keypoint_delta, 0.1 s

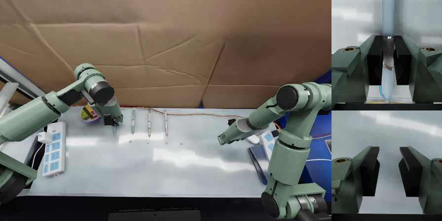R 265 571 162, 0 100 0, 98 0 19, 20. L -226 628 264, -5 100 -2, -100 -5 -7, 10. Camera 654, 2 88 47, 100 -2 0

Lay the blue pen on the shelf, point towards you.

R500500500496500499505500501 L498500502510501501490500499
